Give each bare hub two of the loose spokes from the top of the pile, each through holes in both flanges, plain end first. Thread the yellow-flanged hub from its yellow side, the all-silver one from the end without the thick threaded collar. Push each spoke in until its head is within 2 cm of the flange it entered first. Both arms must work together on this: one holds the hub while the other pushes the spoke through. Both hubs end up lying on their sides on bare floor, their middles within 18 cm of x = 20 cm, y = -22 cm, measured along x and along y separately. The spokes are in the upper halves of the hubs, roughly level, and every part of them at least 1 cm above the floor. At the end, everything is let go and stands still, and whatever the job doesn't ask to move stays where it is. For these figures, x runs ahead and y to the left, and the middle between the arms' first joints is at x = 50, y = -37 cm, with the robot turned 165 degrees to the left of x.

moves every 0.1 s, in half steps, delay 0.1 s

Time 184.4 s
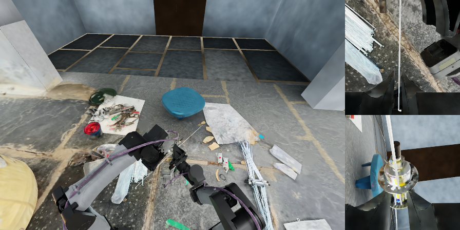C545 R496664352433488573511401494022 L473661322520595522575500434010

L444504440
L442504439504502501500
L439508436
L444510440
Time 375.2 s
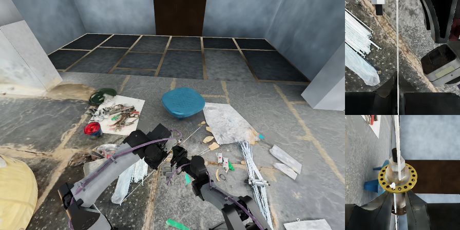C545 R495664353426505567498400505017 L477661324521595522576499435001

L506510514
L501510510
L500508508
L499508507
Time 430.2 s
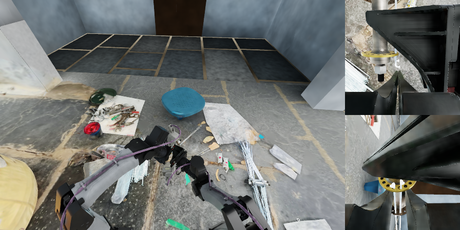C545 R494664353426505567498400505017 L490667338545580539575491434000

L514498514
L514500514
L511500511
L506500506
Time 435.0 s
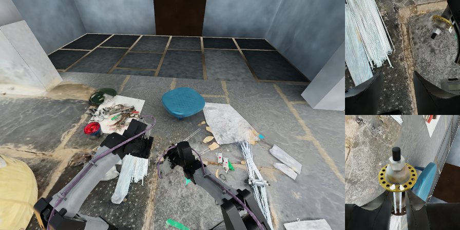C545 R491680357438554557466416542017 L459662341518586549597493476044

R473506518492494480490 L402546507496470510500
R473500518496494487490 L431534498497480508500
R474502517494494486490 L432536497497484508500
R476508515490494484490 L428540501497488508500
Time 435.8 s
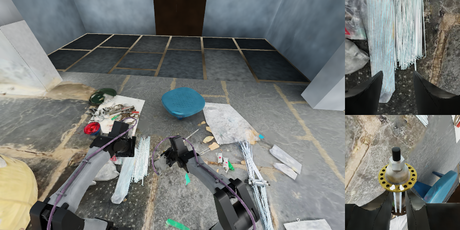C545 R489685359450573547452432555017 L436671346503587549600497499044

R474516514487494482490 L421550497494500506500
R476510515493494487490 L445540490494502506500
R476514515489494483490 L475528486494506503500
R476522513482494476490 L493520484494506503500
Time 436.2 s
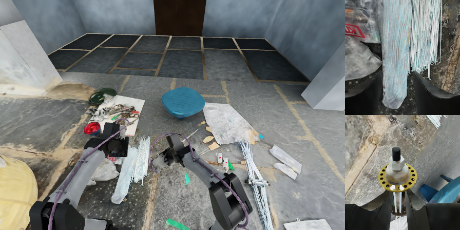C545 R489688359456580540446441560017 L426676348501587550600499501044

R472530514477494472490 L496518484496504501500
R473534515477494472490 L494518483494502503500
R476538515477494472490 L494518483494502503500
R479540515476494470490 L494518483494502503500
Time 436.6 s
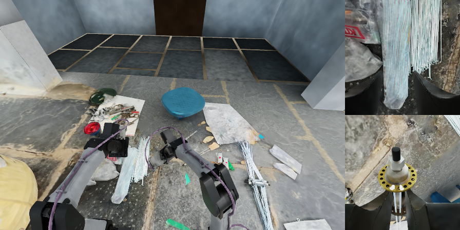C545 R488693359469592526438460568017 L426676348501587550600499499044

R479546513475494469490 L494518483494500503500
R477550511473494467490 L494518483
R479554510475494469490 L494518483493500501500
R480556511476496470490 L494518483
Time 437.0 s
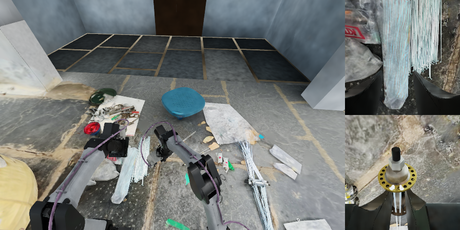C545 R487699361486598510433483572017 L426676348501587550600499499044

R484558507480496474490 L494518483
R486556506485496479490 L494518483
R489550500486498483490 L494518483
R489544497489498486490 L496516484
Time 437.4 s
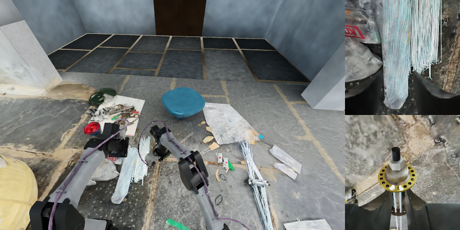C545 R486707362497600498431499572017 L426676347501587549600499499044

R489540494493498490490 L497510489
R490538493496498493490 L497502494
R492534491494498494490 L497502494
R493540487493498493490 L497502494
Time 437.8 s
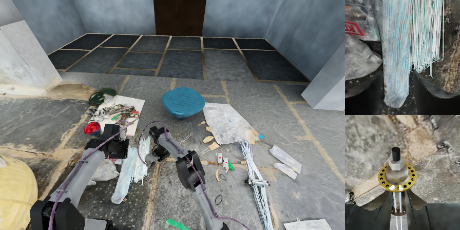C545 R486709363500600497431503572017 L426678346501588547600499499044

R494544486493498493490 L497502494
R494550486493498493490 L499500496
R497548483490498493490 L499500496
R499544479489498491490
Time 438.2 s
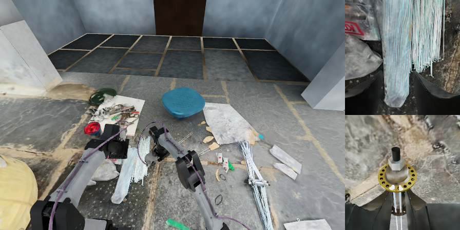C545 R485710364499600498431501572017 L426678346501588547600499499044

R499540479490498493490
R500538480492498491490
R499538479490498493490
R499534482490498493490
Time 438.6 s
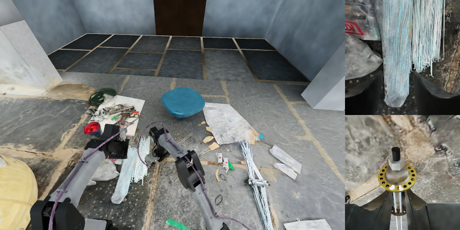C545 R485712363500600498431502572017 L426678346501588547600499499044

R499534482490498493490
R497534483492498491490
R497534483493498493490
R497534483493498493490
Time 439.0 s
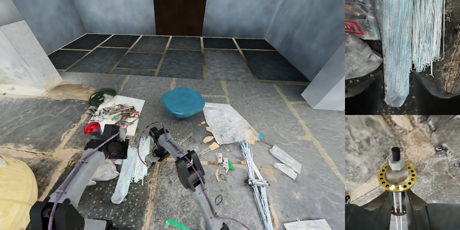C545 R485712363500600498431502572017 L426678346501588547600499499044

R497534480490498493490
R497532480490498493490
R497532483492498491490
R496532484493498493490
R496530484493498493490
R497532483492498494490
R497532483492498494490
R496530482490498493490
R499532482492498491490
R496530484493498493490
R496530484493498493490
R496530484493498493490
R496530484492498494490
R497530483492498494490
R494532483493498493490
R497536483493498493490
R499538482492498491490
R497542480490498493490
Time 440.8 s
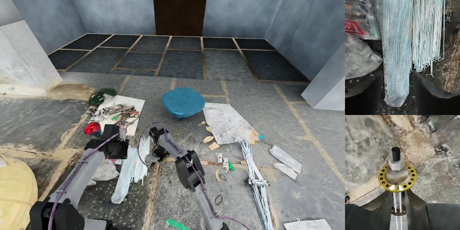C545 R485712364500600498431501572017 L426678346501588547600499499044

R497544480490498493490
R497548480490498493490
R499552479489498491490
R500554477489498491490
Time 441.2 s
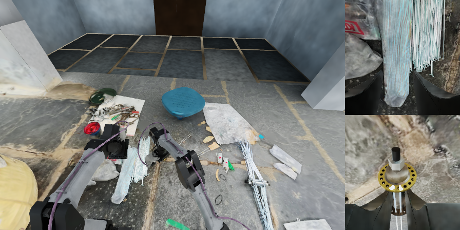C545 R485713364499600498431501572017 L426678346501588547600499499044

R500554477489498491490
R500554477489498491490
R500552477492498491490
R499554479492498491490
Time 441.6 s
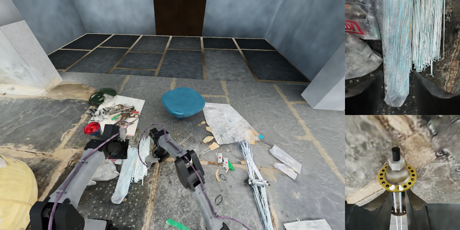C545 R485715364499600498431501572017 L426678346501588547600499499044

R501550476489498491490
R499542479490498493490
R499542479490498493490
R500542477489498491490
R500542477489498491490
R499542479490498493490
R500542480490498493490
R501542479490498490490
R500542480490498490490
R499542479490498493490
R499542479490498493490
R499542479489498491490
R500500500500500500490
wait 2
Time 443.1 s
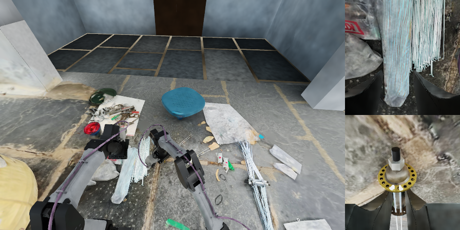C545 R485716364499600498431501572017 L426678346501588547600499499044

R499502493
R499502493
R500502494
R500502494499500499522
R500502494499500499522
R501502493497500497519
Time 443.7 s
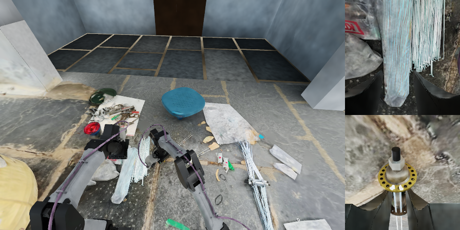C545 R485716364499600499431500572029 L426678346501588547600499499044

R499504493
R499502493
R497502494
R496502496
R499466496
R501428496
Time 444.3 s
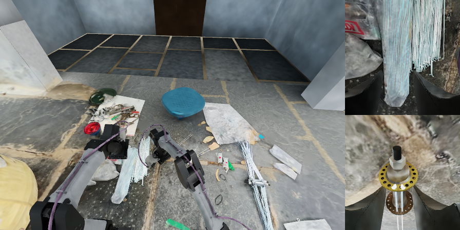C545 R485716364500600499431501572038 L426678346501588547600499499044

R497396500
R493386507504498504500
R493424507504498504500
R491470506
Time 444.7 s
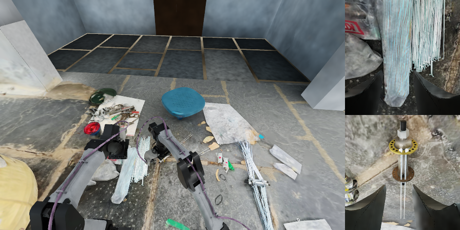C545 R485699364500600499431501572038 L426678346501588547600499499044

R499506496
R500512494
R500512494
R500512494
R500512494
R500512494
R500512494
R500512494
R500512494
R500512494
R500512494
R500512494
R500512494
R500512494
R500512494
R500512494
R500512494
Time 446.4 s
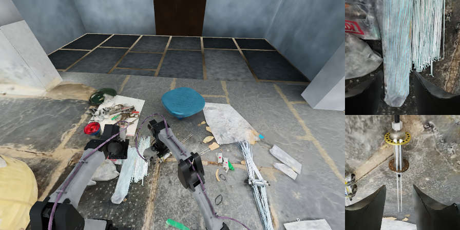C545 R485696365499600501431499572038 L426678346501588547600499499044

R497512497
R497512497
R497514497
R499516496
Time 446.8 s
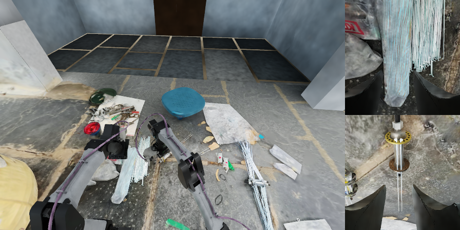C545 R485696365499600501431498572038 L426678346501588547600499499044

R499516496
R499518496
R499516496
R499516496
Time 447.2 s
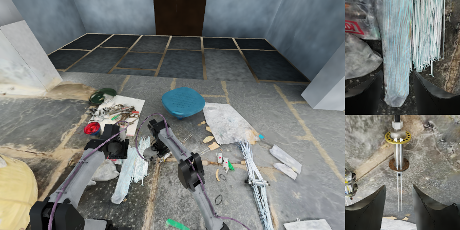C545 R485696365499600501431498572038 L426678346501588547600499499044

R499516496
R499516496
R499518496
R499516496
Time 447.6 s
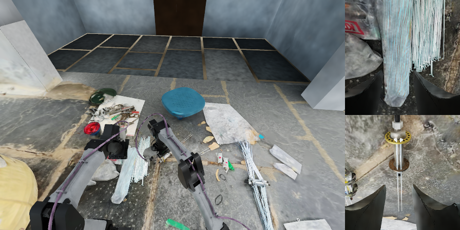C545 R485696365499600501431498572038 L426678346501588547600499499044

R499516496
R499516496
R499516496
R499518496
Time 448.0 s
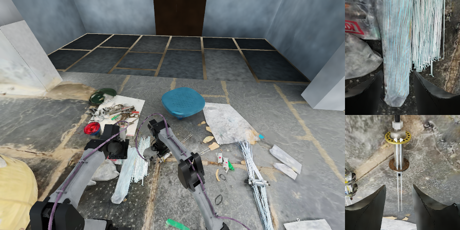C545 R485696365499600501431498572038 L426678346501588547600499499044

done
